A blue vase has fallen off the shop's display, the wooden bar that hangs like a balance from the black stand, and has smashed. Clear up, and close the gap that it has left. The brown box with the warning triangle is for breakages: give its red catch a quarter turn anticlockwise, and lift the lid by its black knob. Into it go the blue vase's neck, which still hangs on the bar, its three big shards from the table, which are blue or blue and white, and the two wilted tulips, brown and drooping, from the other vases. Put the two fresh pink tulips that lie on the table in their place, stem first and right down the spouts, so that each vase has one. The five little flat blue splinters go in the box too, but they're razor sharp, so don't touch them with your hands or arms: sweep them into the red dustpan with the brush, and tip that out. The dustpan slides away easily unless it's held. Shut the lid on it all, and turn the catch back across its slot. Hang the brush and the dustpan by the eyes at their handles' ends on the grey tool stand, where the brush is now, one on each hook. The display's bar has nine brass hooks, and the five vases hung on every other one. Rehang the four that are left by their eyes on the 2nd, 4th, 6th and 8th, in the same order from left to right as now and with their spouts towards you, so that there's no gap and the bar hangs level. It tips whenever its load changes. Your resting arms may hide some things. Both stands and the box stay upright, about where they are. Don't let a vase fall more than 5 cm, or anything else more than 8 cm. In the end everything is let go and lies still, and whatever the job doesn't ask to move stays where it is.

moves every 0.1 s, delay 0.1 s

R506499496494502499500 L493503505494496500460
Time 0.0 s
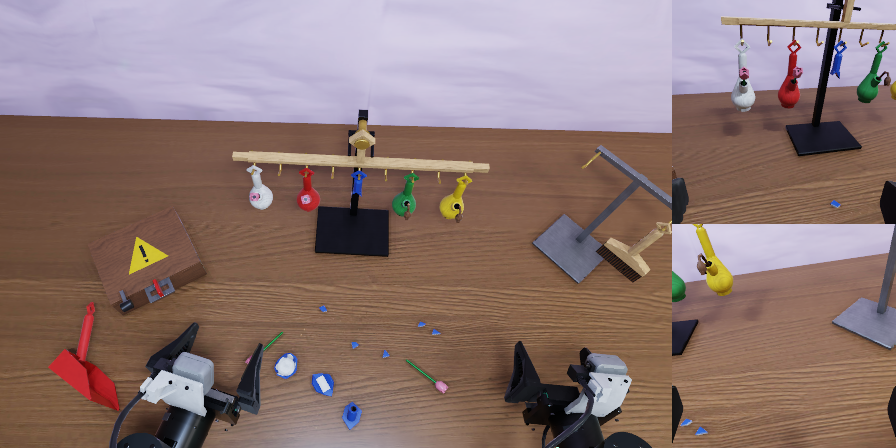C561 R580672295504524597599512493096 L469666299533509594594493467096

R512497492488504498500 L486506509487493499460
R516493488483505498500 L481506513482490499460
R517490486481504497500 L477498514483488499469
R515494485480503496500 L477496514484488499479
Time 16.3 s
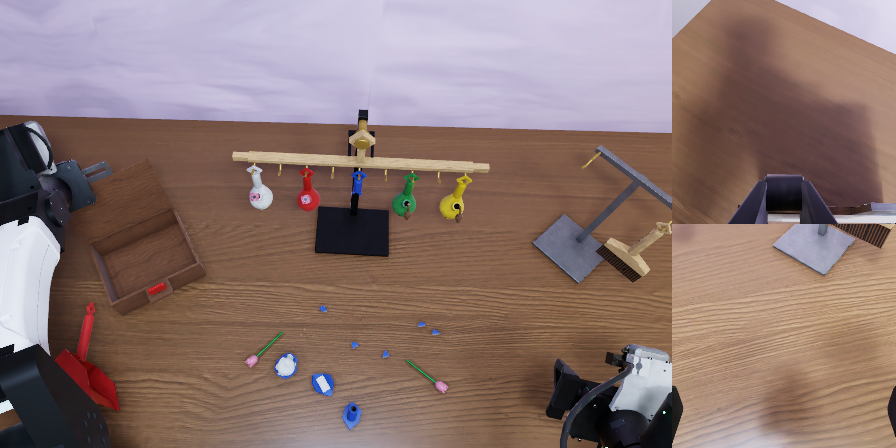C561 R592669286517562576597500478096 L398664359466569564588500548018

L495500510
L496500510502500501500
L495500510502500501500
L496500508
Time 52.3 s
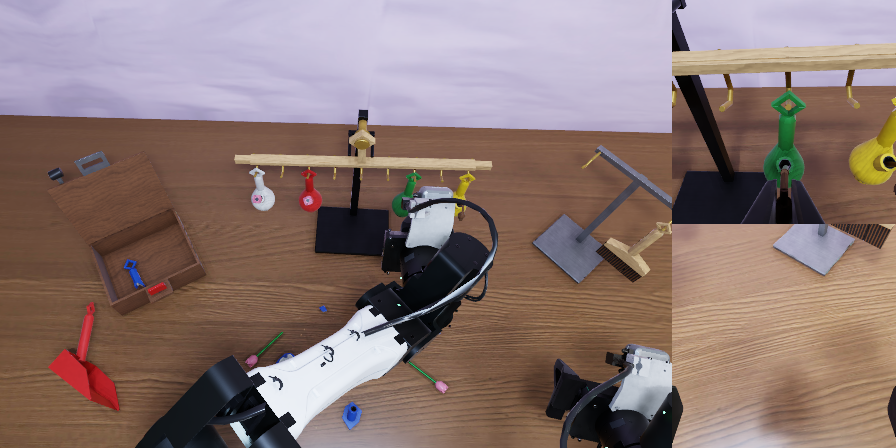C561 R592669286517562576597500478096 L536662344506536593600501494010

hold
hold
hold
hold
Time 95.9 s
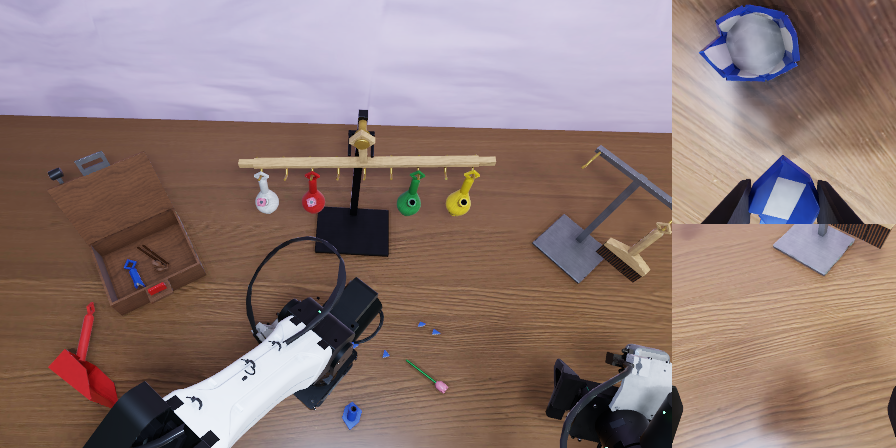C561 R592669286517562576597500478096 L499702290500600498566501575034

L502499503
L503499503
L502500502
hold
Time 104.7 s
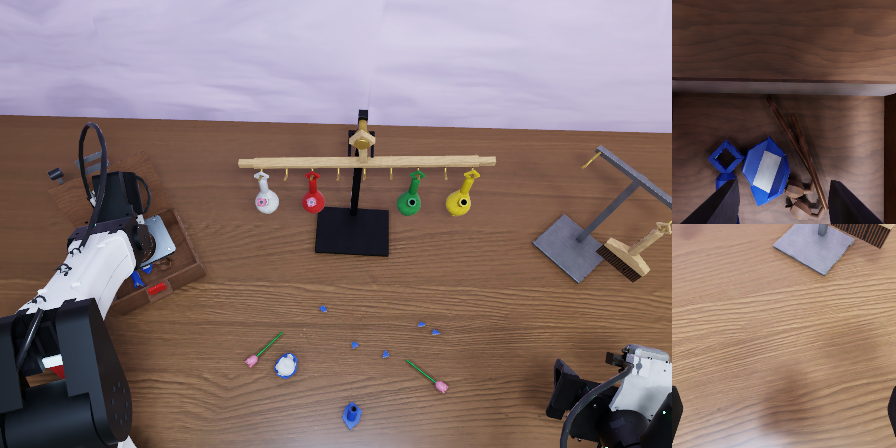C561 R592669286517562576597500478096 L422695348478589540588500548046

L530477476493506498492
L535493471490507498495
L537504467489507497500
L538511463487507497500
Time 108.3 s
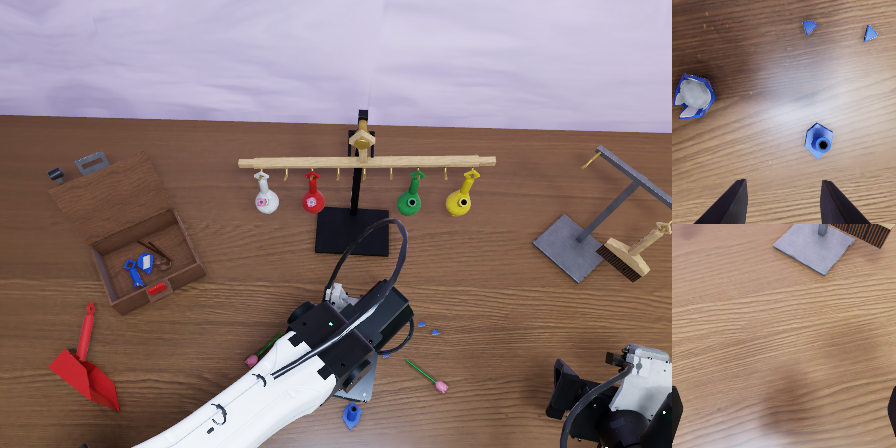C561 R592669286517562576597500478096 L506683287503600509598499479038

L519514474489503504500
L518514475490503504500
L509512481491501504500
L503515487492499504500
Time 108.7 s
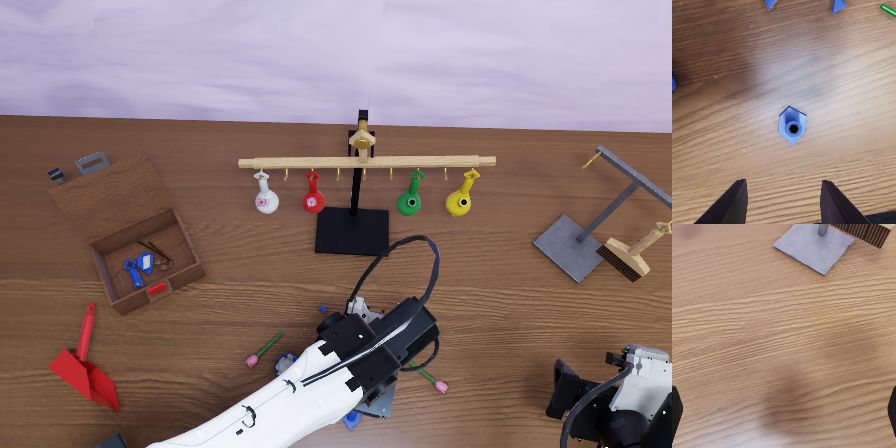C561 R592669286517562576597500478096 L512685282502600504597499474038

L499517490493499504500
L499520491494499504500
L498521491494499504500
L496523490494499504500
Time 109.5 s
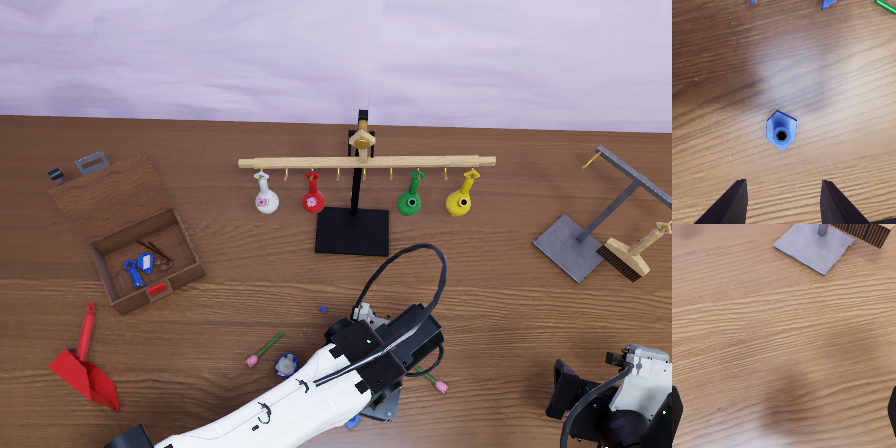C561 R592669286517562576597500478096 L514689282504600504597498474038

L494517489494499505500
L494515489494499505500
L493515488493499505500
L493515488493499506500
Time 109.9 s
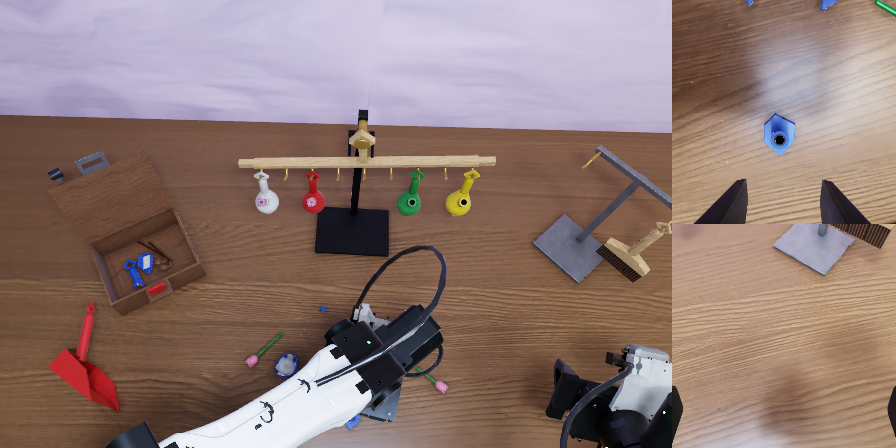C561 R592669286517562576597500478096 L514690282504600504597497474038

L492515488493499506500
L493513489494499505500
L494507491496500504500
L496502495498500502500
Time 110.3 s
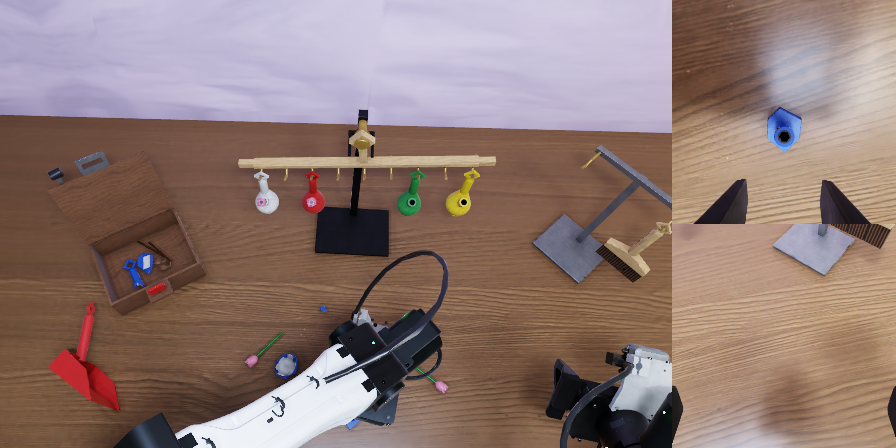C561 R592669286517562576597500478096 L513694280500600500597500475038

L498500498
hold
hold
hold
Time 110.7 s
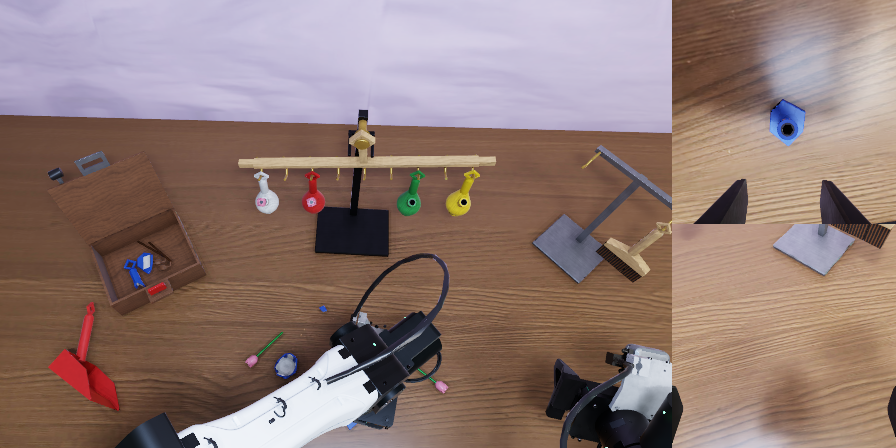C561 R592669286517562576597500478096 L512694279499600499597501475038

hold
L501510501
L501520501
L502529502
L504532503
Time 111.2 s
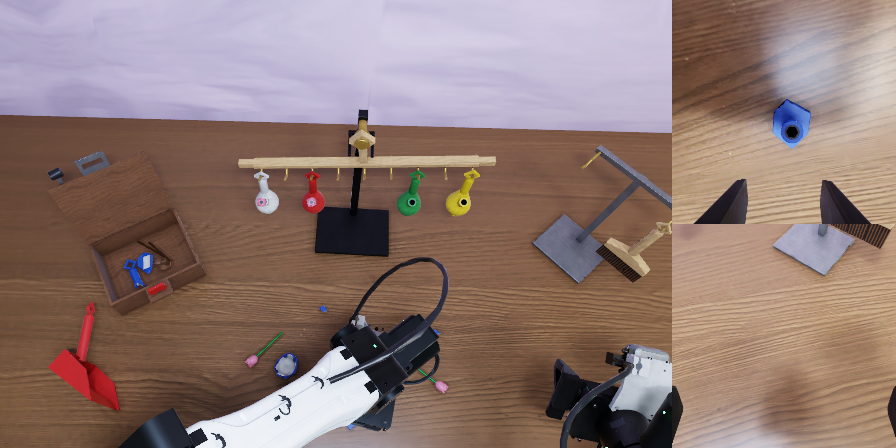C561 R592669286517562576597500478096 L510699278496600497597503475038

L507528506502500497500
L508525507503500496500
L509520507503500496500
L508517506503500496500
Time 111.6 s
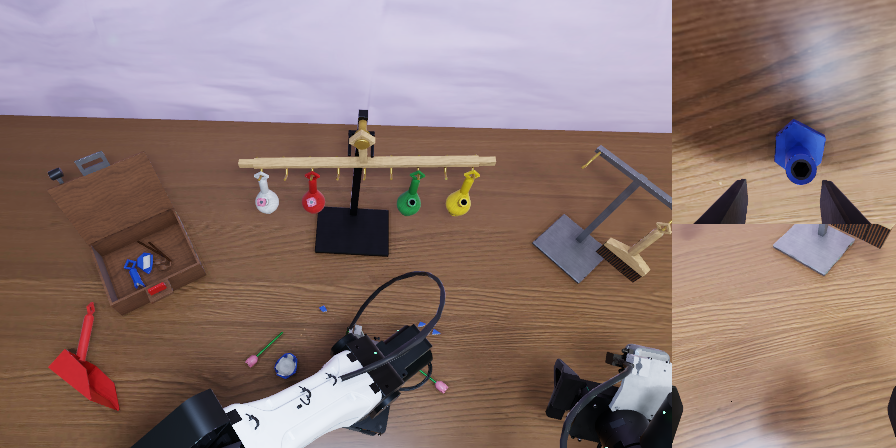C561 R592669286517562576597500478096 L510708278496600496597503475038

L508510505503500496500
L507505505502500497500
L506501504502500497500
L505500504
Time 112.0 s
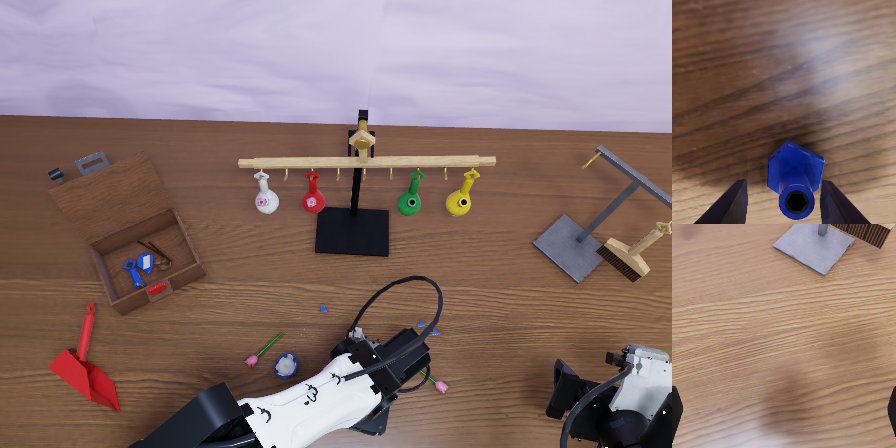C561 R592669286517562576597500478096 L511710278497600497597502475038

L505500504
L504500503
L503500502501500498462
L502500501501500499462
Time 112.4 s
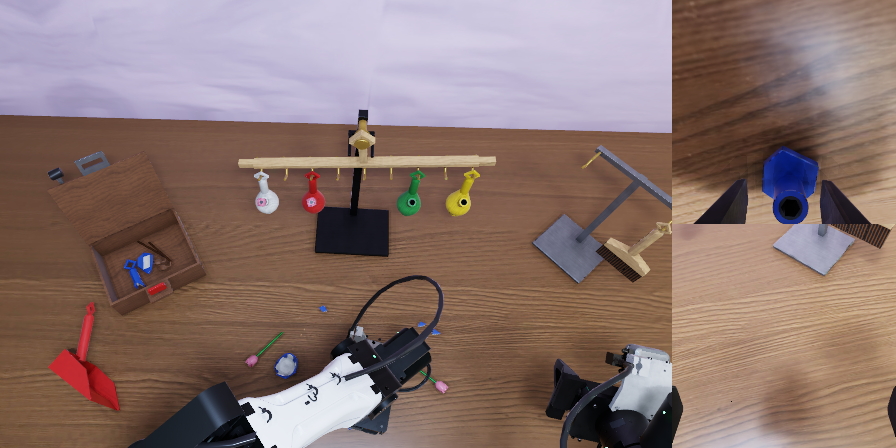C561 R592669286517562576597500478096 L512710279499600498597501475015

L501500501500500500485
L500499500500500500486
L500499500500500500486
L500500500500500500486
L500490500
L500479500
L500470500
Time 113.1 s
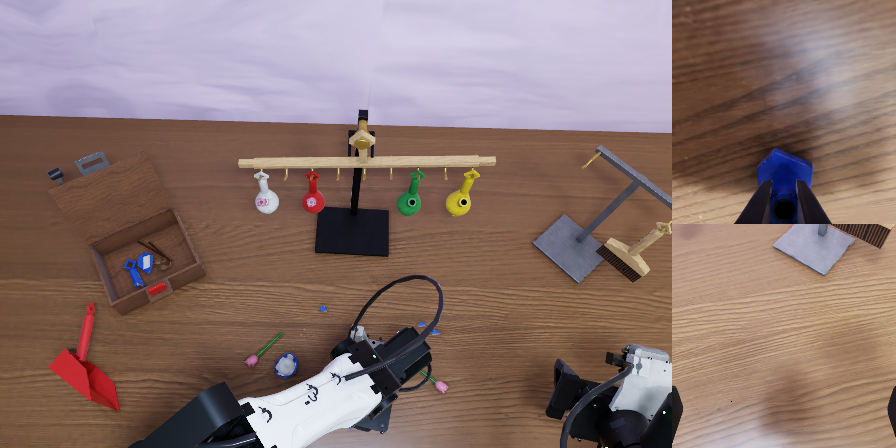C561 R592669286517562576597500478096 L512710279498600497597501475014

L502461502
L503467502
L500478500
L498488498
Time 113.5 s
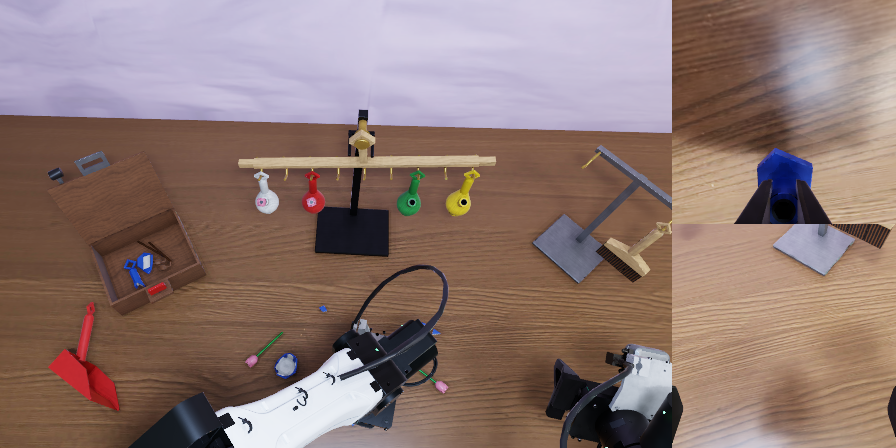C561 R592669286517562576597500478096 L513703280499600498597500475014

L498491499
L500491500
L501491501
L502491501
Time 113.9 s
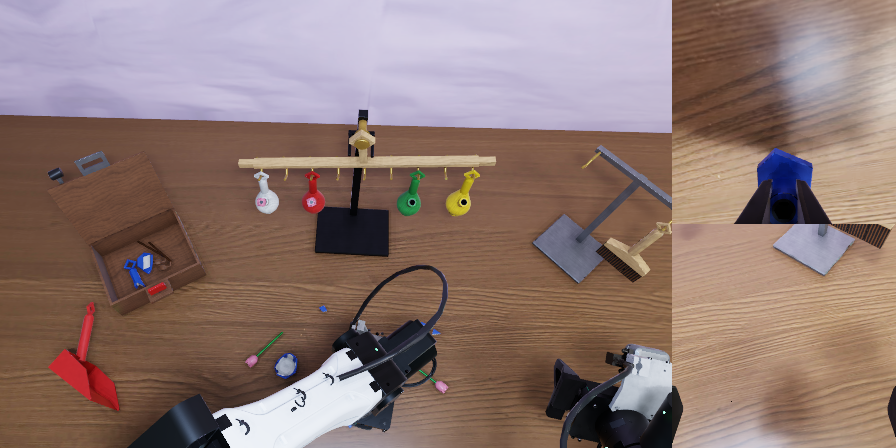C561 R592669286517562576597500478096 L512702279497600497597502475014

L503492502
L502495502
L501499501
hold
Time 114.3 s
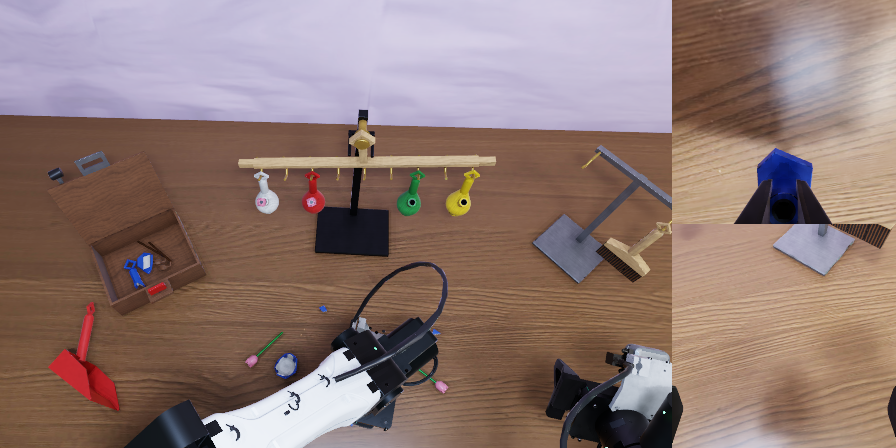C561 R592669286517562576597500478096 L512700279499600498597500475014

hold
L489499510502497500490
L477497520504494501490
L467495527507492501490
L460497530508492503490
L459499529508493504490
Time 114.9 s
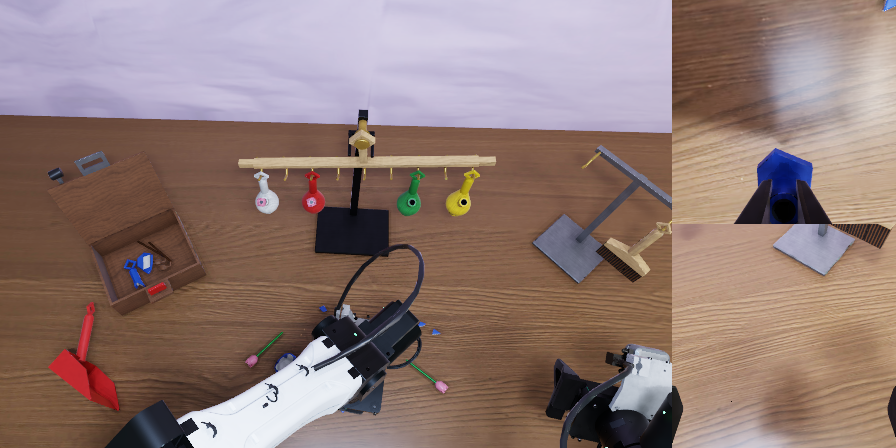C561 R592669286517562576597500478096 L505697286500600502599500485014

L472502521506497503490
L472501521507497503490
L470500523507496503490
L463499529508494503490
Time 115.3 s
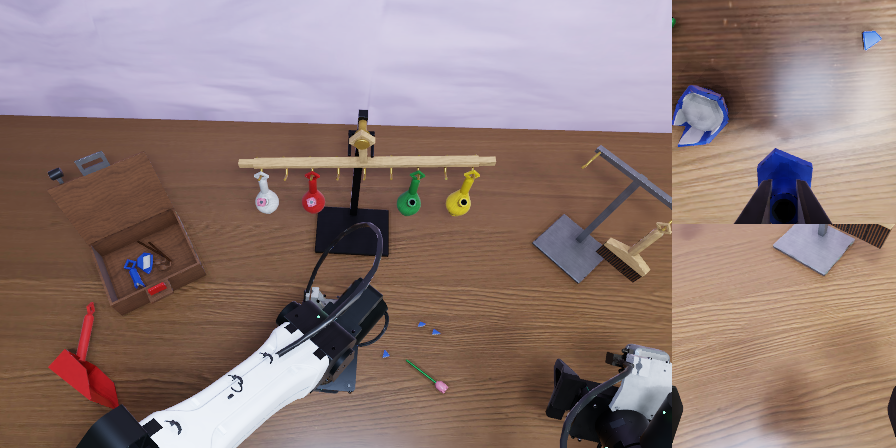C561 R592669286517562576597500478096 L497696293499600508600502491014

L471500523507496503490
L472501522507497504490
L470500523507496504490
L464499528508494503490
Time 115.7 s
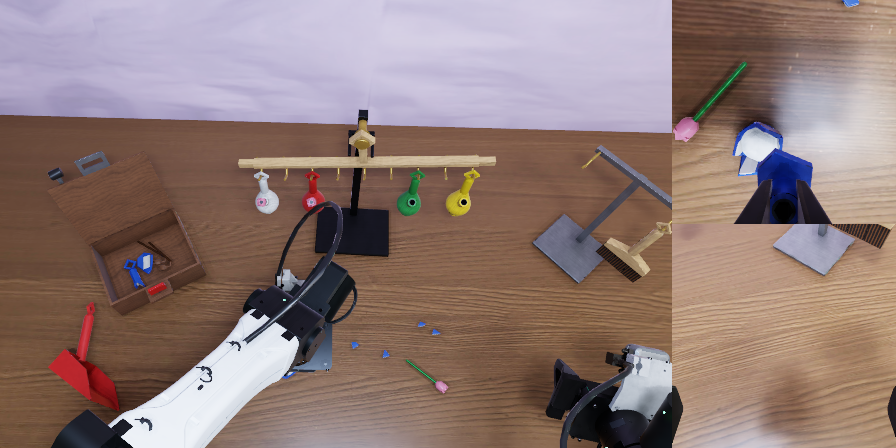C561 R592669286517562576597500478096 L489695301497599513600503499014

L471500522507496503490
L472500522507497503490
L471500524508496504490
L465498529508494504490
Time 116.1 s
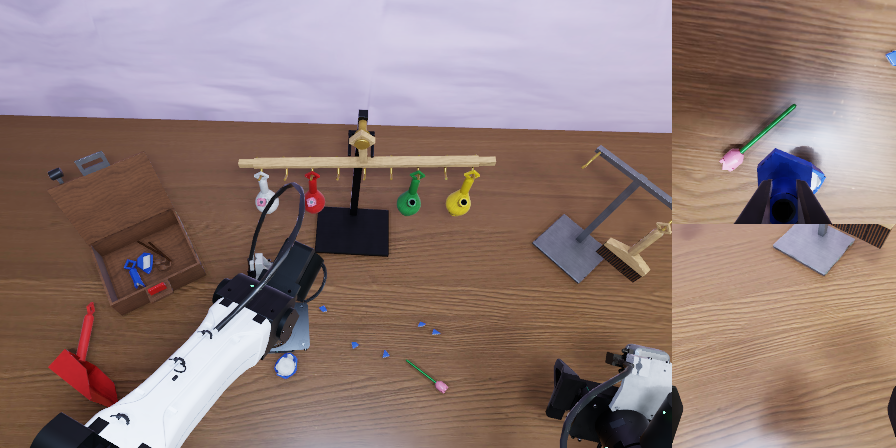C561 R592669286517562576597500478096 L480693308495598519600503507014

L471499523507495504490
L473498524508496503490
L472496529509496503490
L465494535510494503490
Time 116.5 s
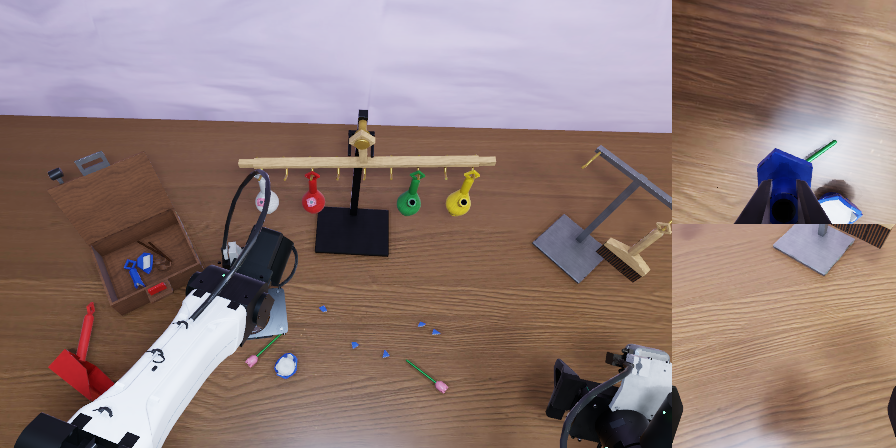C561 R592669286517562576597500478096 L471693314492597523599504515014

L473495529508495503490
L474495531508496503490
L472497532508496504490
L465498536508493504490
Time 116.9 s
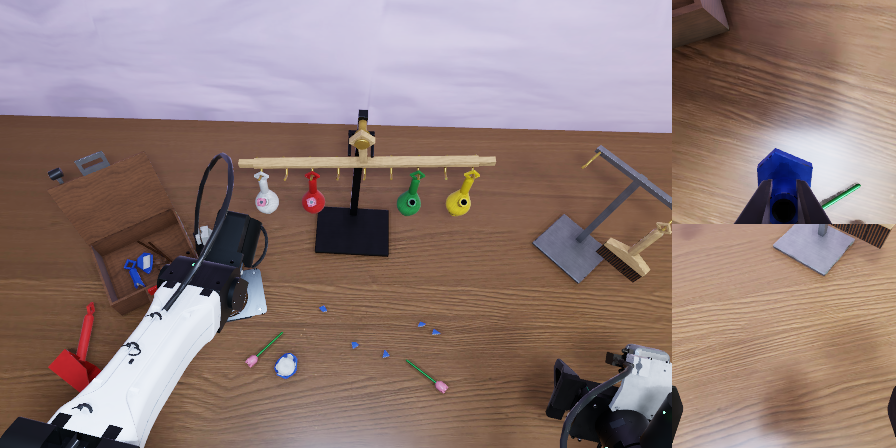C561 R592669286517562576597500478096 L463690321490595529597504522014

L473500528507495504490
L474499529507495504490
L471499531508495503490
L463497537509493503490
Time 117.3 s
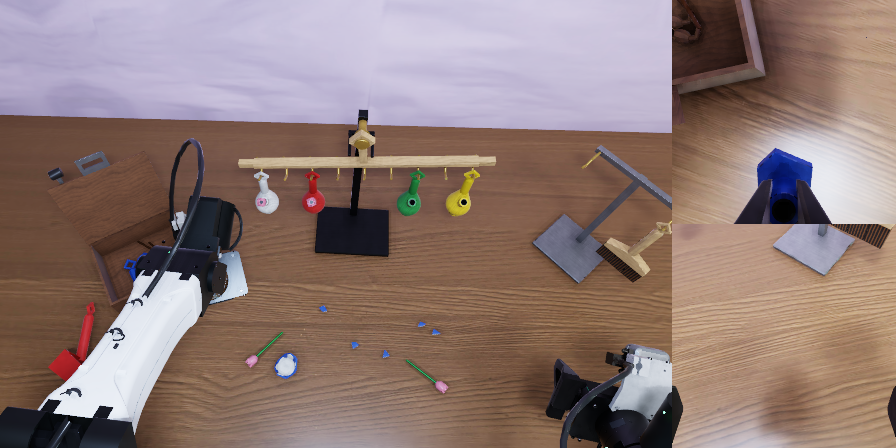C561 R592669286517562576597500478096 L455688328487593533596503529014

L471499530507495503490
L473499531507495504490
L471498532508495504490
L464498537509493504490
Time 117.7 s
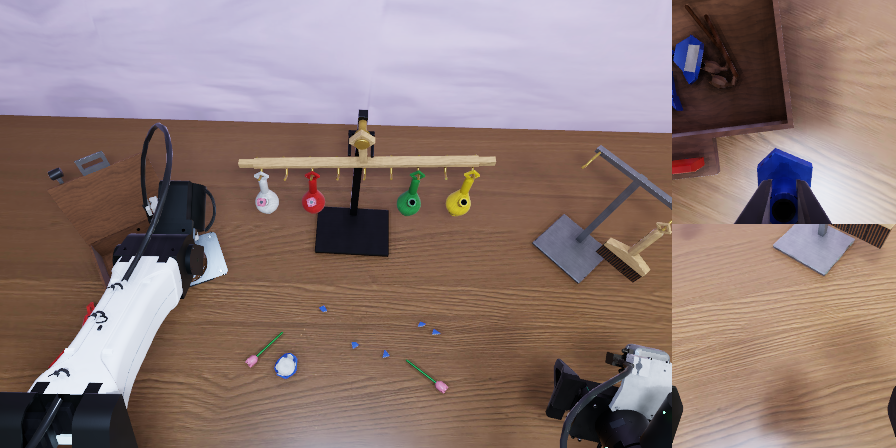C561 R592669286517562576597500478096 L447687336484591538593502536014

L469499529507494504490
L470501531507494504490
L469502533507494504490
L466504535508493504490
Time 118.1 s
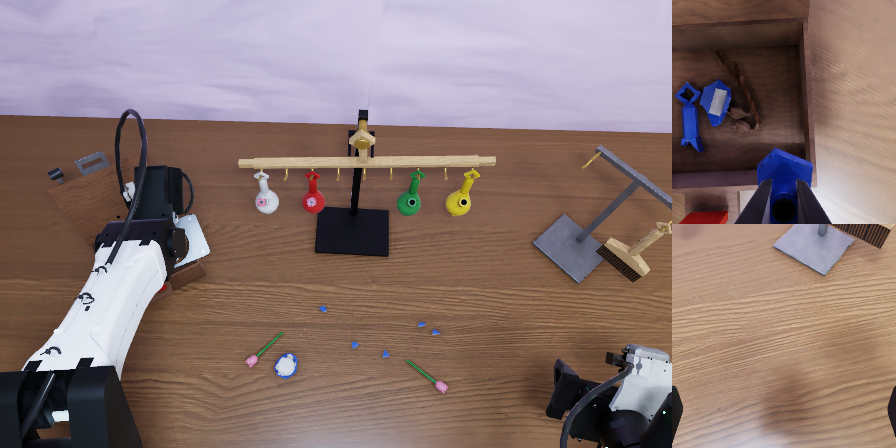C561 R592669286517562576597500478096 L438686344480589541590501543014

L467516533507494503490
L475524529506497503490
L483524523504499503490
L488524521504500503490
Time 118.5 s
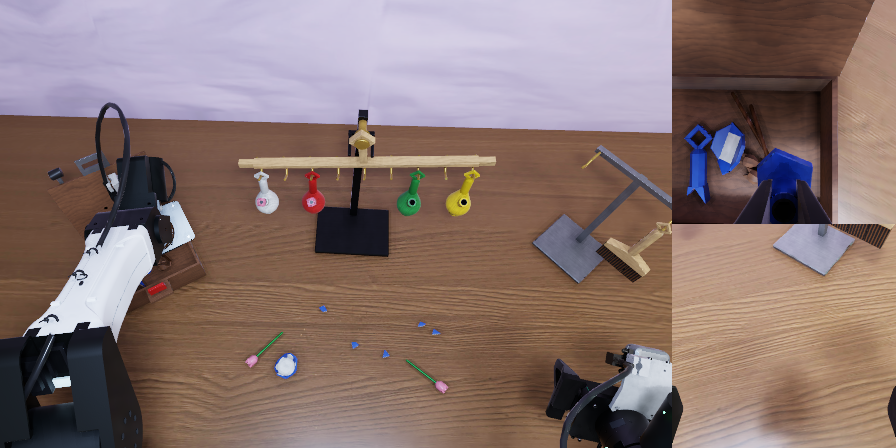C561 R592669286517562576597500478096 L431691350477587543588500548014

L489520519504500503490
L489521518504500503490
L489521515503500502490
L490518513503500502490
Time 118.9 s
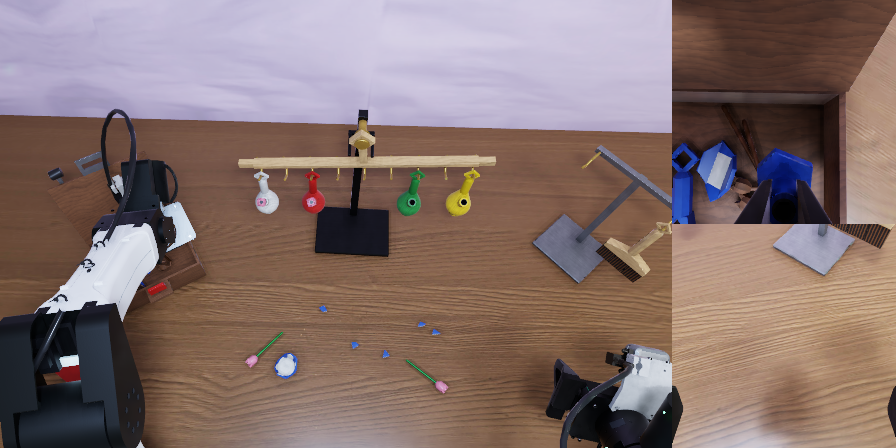C561 R592669286517562576597500478096 L430696353476587544588500548014

L492516511502500502490
L494516509
L494517508
L494518507
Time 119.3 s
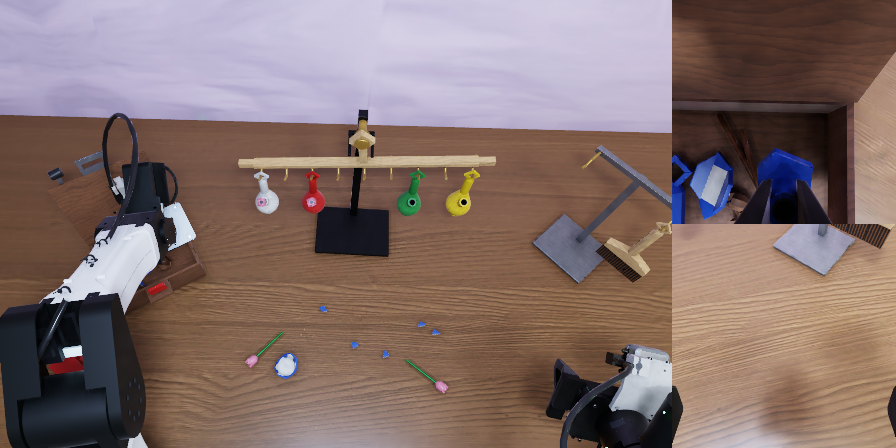C561 R592669286517562576597500478096 L429698354476586544587499548014

L494519506
L495518505
L495516503
L495515502
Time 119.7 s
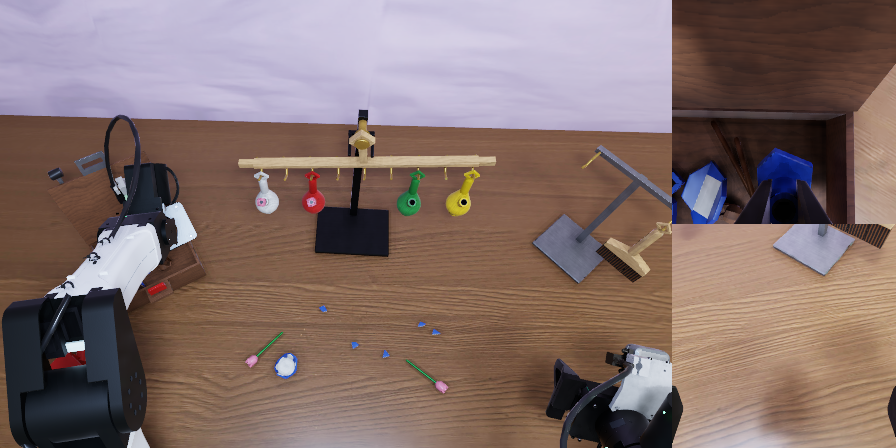C561 R592669286517562576597500478096 L429699356476586546587499548014

L495515501
L495515501
L495515500
L496514499
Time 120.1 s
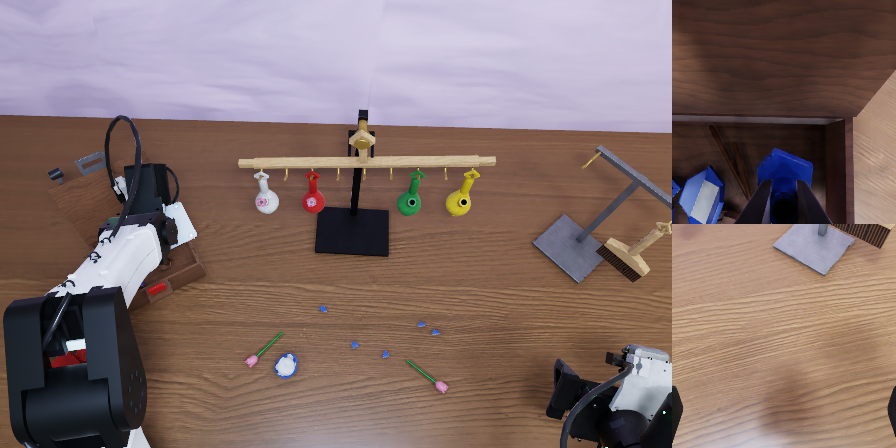C561 R592669286517562576597500478096 L429701356476585546588499548014

L497508499
L498502501
L498498502
hold
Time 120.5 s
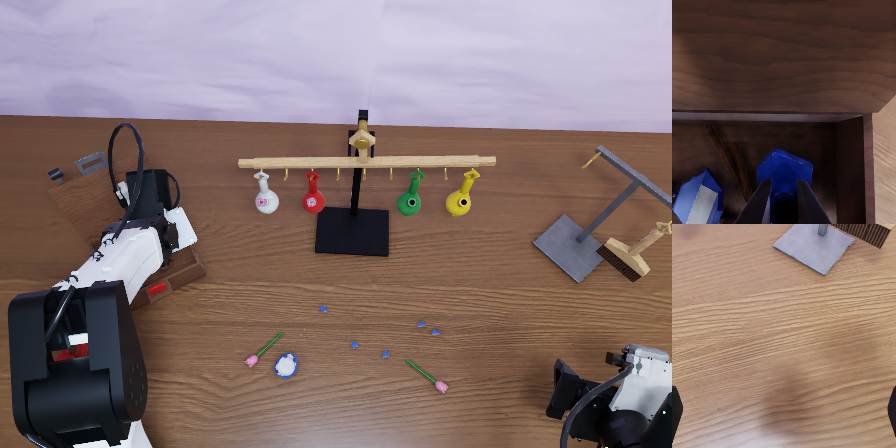C561 R592669286517562576597500478096 L428703356475585546588500548014

hold
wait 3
L501500499500500500514
L501500499500500500513
L501500499500500500511
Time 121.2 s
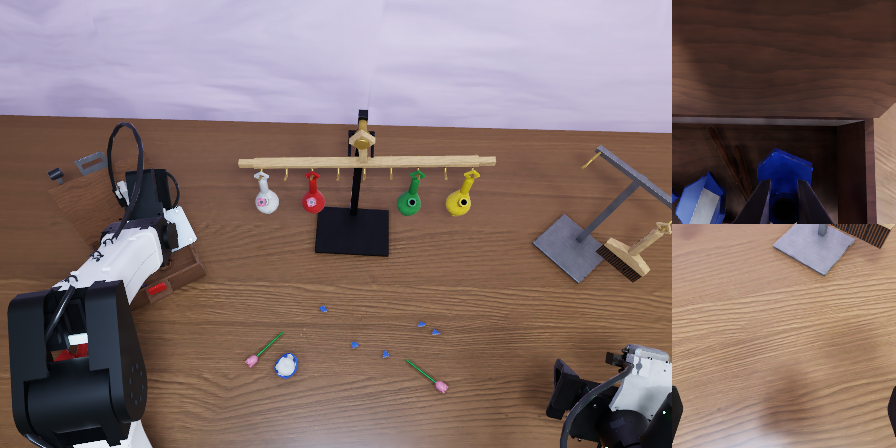C561 R592669286517562576597500478096 L428703356475585546588500548026

hold
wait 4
L503485499
L506473497
L509458492500501500536
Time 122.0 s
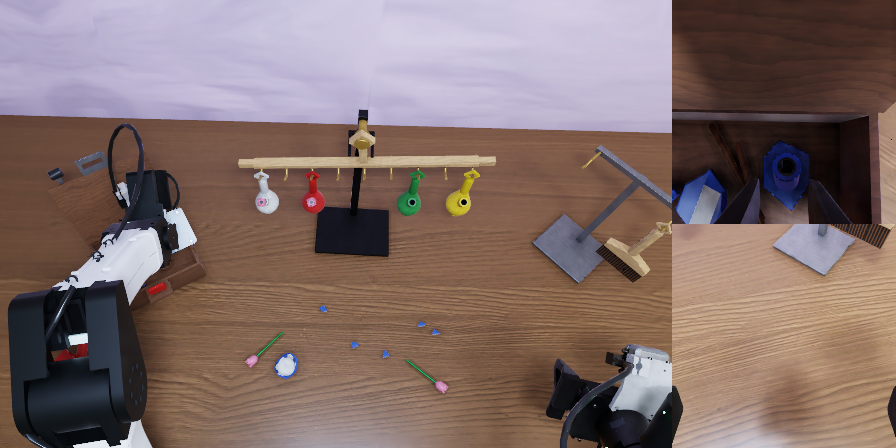C561 R592669286517562576597500478096 L428704355475586544588501548026

L510444490501500499536
L520448485500500498518
L528461479497499496500
L533477472494499495500
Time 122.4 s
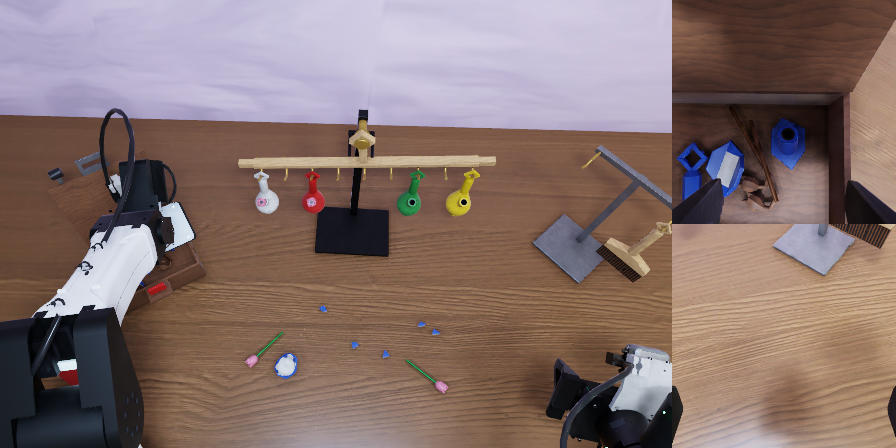C561 R592669286517562576597500478096 L432691351476586544588501547062

L535488467491498494500
L534493463490497494500
L534495460490497494500
L524495469493497495500
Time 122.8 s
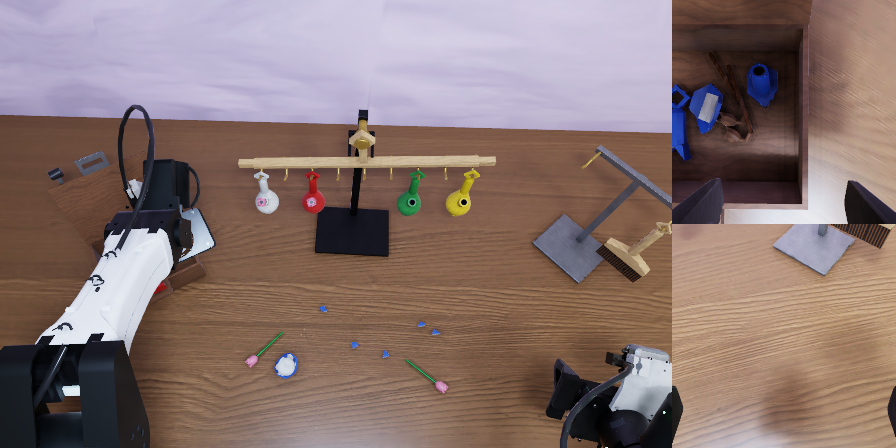C561 R592669286517562576597500478096 L443689342480591536588501547062

L524494469493497495500
L526493468493496495500
L533494463491497494500
L526494471493498495500
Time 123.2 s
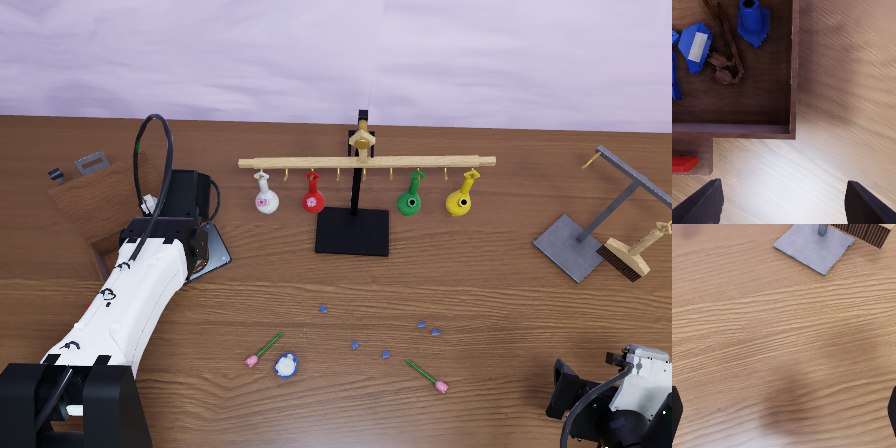C561 R592669286517562576597500478096 L450688333482594529588501548062

L525494470493497494500
L527495467492496494500
L533495461491496493500
L527495469492498494500
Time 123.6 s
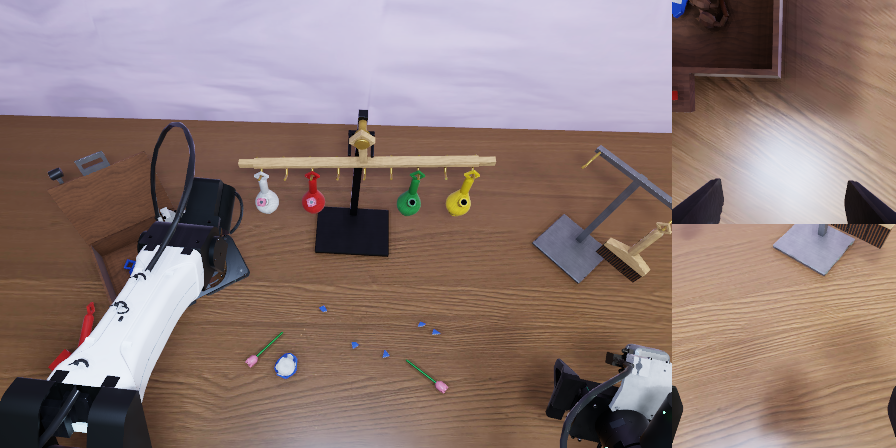C561 R592669286517562576597500478096 L458688326485596524587501549062

L526495468492497494500
L528495466491497493500
L533494460490496493500
L526494467492497494500
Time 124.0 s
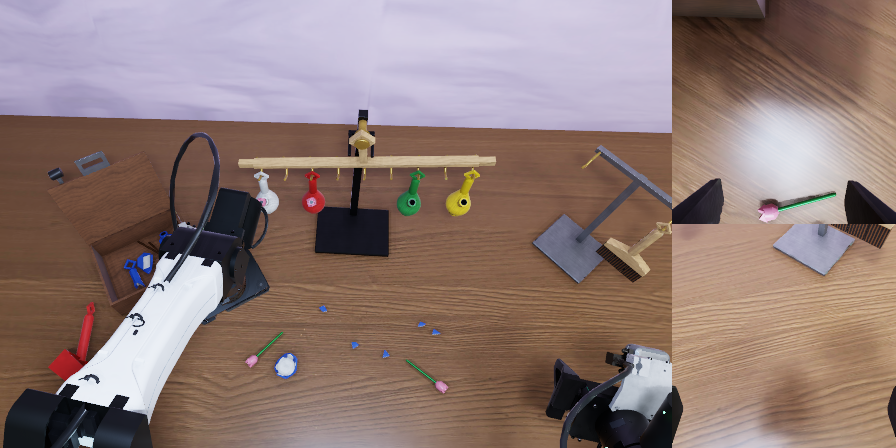C561 R592669286517562576597500478096 L467687319489598517587501549062

L525495466491496494500
L526495464490496494500
L531495459489496494500
L525495466491497495500
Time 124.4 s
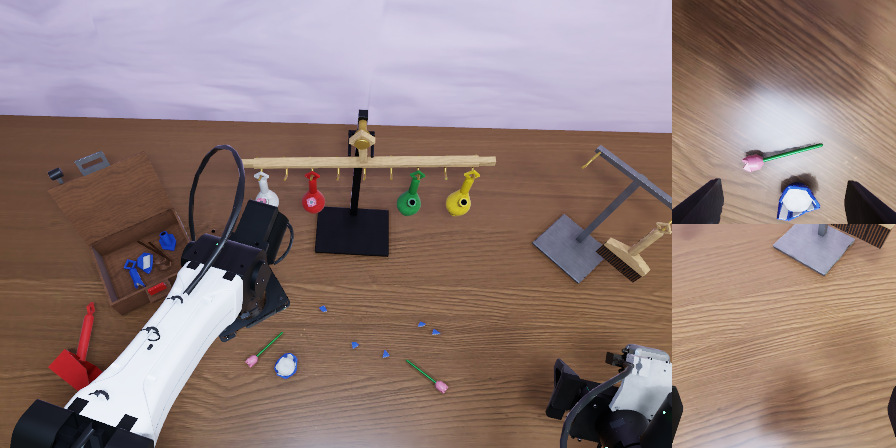C561 R592669286517562576597500478096 L475687311494599511587500550062

L522498466491496495500
L519501468491496495500
L519502467490496495500
L520501470491497495500
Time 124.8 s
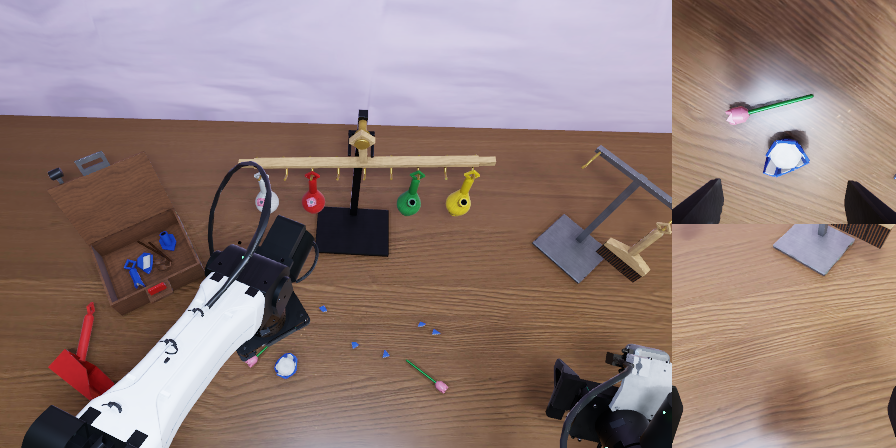C561 R592669286517562576597500478096 L482688304497600505586500551062

L513498477493497496500
L506502483495497498500
L502505486496498499500
L501507488496498499500
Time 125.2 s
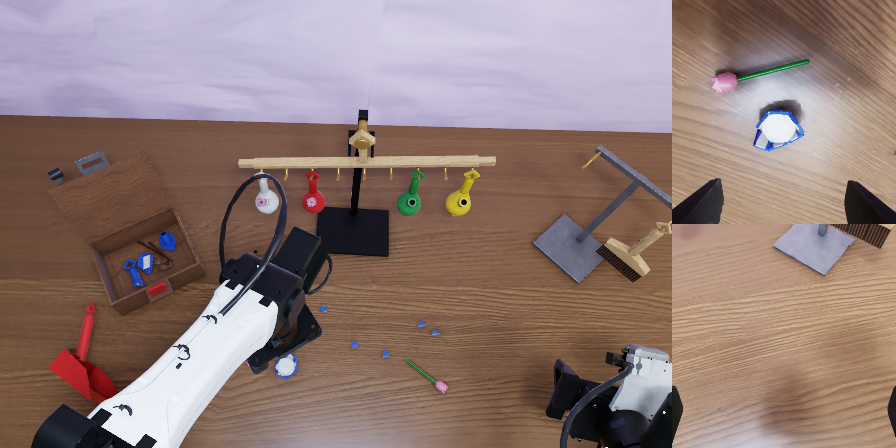C561 R592669286517562576597500478096 L484690300499600501585501552062

L502506491497499498500
L503506493
L503507493
L503508493
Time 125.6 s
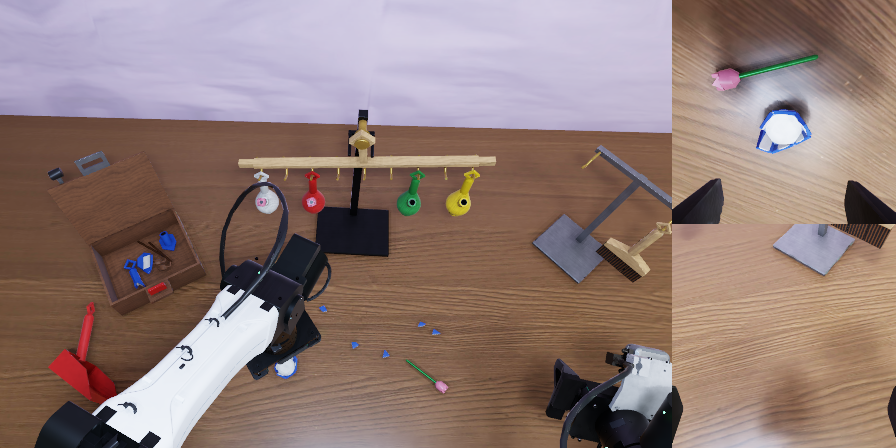C561 R592669286517562576597500478096 L484693299499600501585500552062

L502506494
L502504494
L502502493497499500500
L502502492497499500500
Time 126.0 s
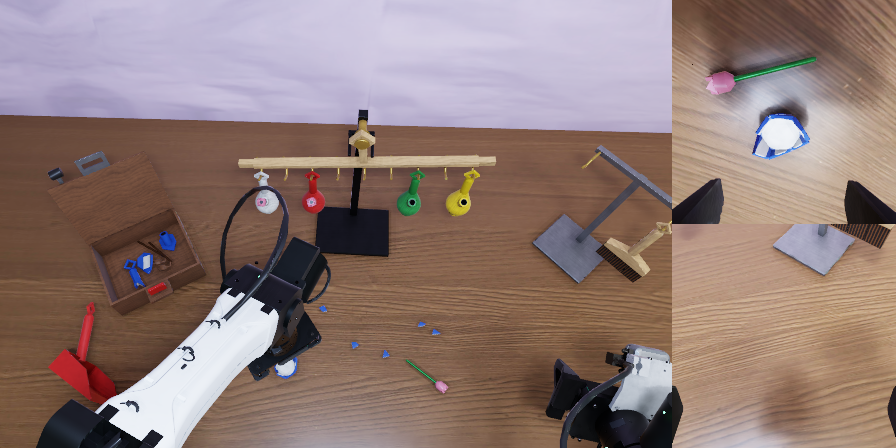C561 R592669286517562576597500478096 L485694300500600502585499552062

L501502492496499500500
L501502492496499500500
L500501493496499500500
L500501493496500500500
